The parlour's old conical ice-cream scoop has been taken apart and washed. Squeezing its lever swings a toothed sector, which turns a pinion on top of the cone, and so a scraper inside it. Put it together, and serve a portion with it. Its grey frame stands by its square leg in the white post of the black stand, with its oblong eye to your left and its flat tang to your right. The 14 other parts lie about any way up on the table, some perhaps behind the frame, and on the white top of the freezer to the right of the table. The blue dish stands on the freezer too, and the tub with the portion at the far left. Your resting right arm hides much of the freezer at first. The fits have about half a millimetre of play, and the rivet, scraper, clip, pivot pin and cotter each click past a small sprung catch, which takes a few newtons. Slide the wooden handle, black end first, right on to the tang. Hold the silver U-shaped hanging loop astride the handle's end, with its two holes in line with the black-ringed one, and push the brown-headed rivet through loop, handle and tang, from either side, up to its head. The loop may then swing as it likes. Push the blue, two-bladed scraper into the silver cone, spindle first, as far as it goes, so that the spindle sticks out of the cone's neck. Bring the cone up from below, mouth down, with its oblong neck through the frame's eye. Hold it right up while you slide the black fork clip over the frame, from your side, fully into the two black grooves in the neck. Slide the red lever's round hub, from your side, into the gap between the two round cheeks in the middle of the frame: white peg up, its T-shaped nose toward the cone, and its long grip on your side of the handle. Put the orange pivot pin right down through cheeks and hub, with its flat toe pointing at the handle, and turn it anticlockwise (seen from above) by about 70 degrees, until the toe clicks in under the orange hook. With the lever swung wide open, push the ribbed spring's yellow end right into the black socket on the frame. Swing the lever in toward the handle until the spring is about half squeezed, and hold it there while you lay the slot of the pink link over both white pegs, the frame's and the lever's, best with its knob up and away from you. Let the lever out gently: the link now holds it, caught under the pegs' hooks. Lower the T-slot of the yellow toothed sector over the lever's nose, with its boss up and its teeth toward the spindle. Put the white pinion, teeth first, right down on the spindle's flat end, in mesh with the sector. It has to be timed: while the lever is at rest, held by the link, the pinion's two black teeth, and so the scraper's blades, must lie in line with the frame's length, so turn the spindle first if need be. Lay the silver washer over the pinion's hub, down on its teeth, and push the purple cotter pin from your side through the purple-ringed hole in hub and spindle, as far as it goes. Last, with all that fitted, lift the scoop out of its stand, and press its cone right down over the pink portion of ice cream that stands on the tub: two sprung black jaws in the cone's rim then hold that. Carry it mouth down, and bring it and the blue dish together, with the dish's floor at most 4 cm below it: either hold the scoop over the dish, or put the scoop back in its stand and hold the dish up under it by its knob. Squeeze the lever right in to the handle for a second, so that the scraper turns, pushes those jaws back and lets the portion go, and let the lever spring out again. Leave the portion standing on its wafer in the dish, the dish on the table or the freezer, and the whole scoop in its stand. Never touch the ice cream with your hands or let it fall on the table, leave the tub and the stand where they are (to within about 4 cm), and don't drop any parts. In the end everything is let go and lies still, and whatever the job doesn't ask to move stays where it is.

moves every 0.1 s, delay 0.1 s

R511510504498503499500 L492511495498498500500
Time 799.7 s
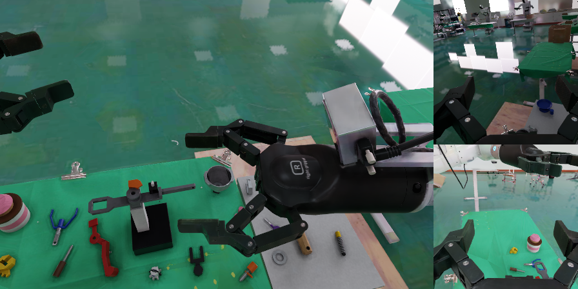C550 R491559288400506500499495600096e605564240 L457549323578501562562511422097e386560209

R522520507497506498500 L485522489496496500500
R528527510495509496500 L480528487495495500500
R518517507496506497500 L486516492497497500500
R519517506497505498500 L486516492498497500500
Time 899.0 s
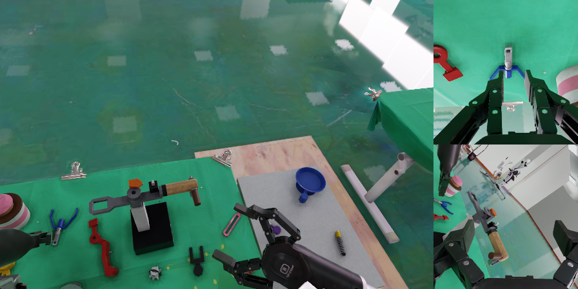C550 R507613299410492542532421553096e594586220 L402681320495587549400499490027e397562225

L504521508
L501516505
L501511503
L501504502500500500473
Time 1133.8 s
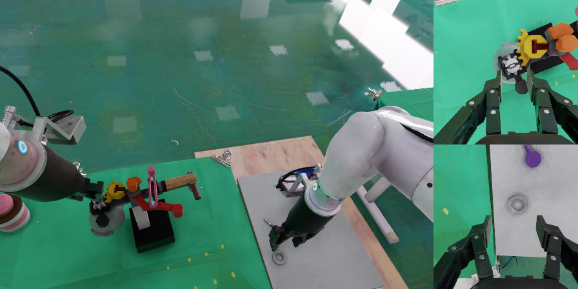C550 R556673313496600500598504520058e577553269 L444627319501594535600501497032e408520247

R504512499500499498500
R503510500
R502508499
R502508499499500498500
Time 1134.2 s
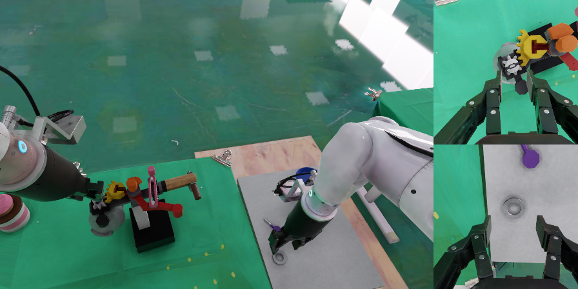C550 R557678313498600500598502520058e575555269 L444627319501594535600501497032e408520247

R502508499
R500507500
R501505500
R499503499
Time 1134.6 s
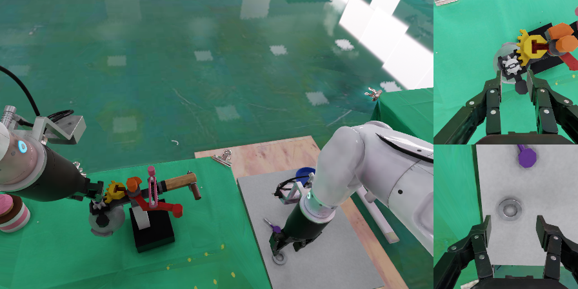C550 R559680313499600500598501520058e572556270 L444627319501594535600501497032e408520247

R498501500
hold
hold
R497500500
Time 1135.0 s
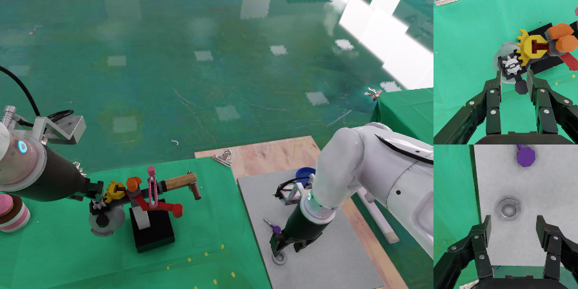C550 R559681313499600499598501520058e572556269 L444627319501594535600501497032e408520247

hold
hold
hold
hold
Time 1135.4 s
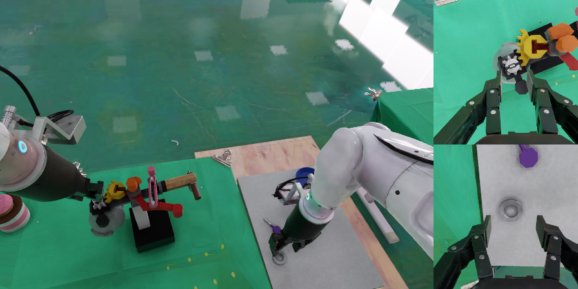C550 R558681313499600500598501520058e572556270 L444627319501594535600501497032e408520247

R499510499500499499500
R498520497
R498525496
R499524497
R496518499e486510498
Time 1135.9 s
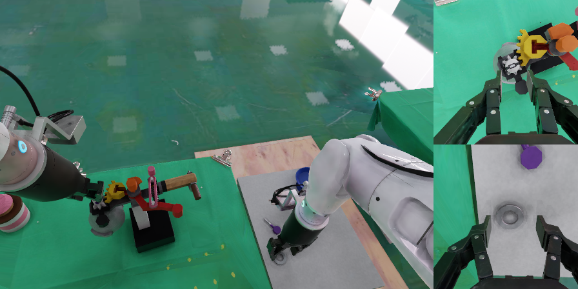C550 R559688312501600500598500521058e567560269 L444627319501594535600501497032e408520247

R495512498e490507498
R497506499501500500467e499503498
R499504499501500500466e504502498
R500500500500500500474
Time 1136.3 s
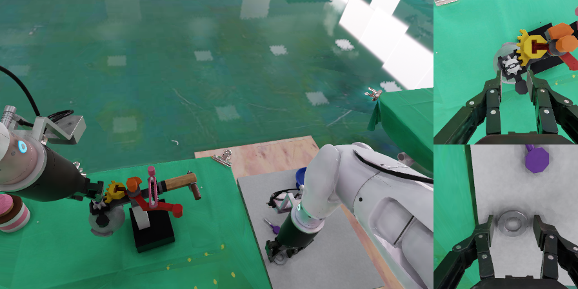C550 R558691313500600500598500521044e562562269 L444627319501594535600501497032e408520247

R500500500500500500488
R499501500500500500488
R500501499500500500488
hold
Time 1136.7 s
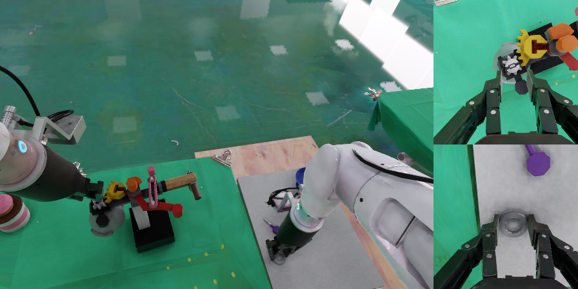C550 R557691313500600500598500521037e563561270 L444627319501594535600501497032e408520247

hold
R502501499
R502501499
hold
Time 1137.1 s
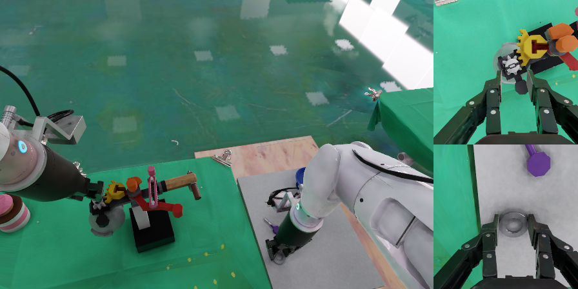C550 R557691313500600500598500521037e563561269 L444627319501594535600501497032e408520247

hold
hold
R501501499500500500514
R501501499500500500509
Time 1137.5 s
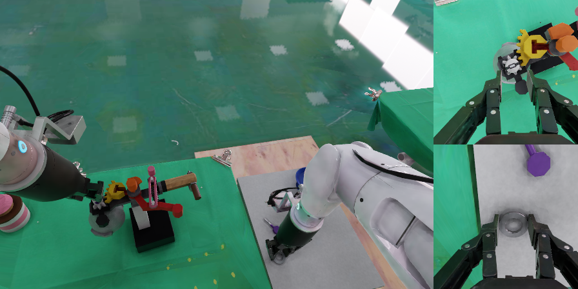C550 R557691313500600500598500521037e563561269 L444627319501594535600501497032e408520247

R502501499500500499506
R503500499
R502500499
hold
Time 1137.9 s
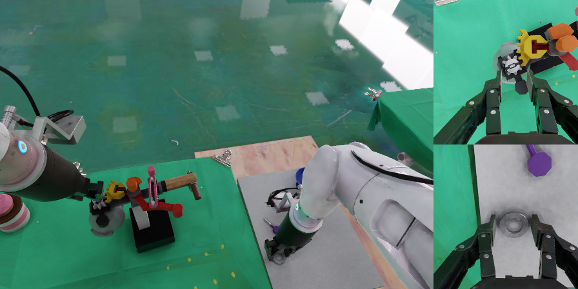C550 R557691313500600501598500521046e563562269 L444627319501594535600501497032e408520247

R501501499
R501502498
R502503497
R502503496
R502503496
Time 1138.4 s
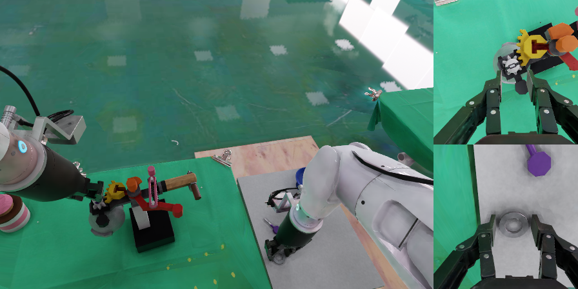C550 R557691313500600501598500521046e564562269 L444627319501594535600501497032e408520247

R502503496
R502503496
R502503496
R502503496
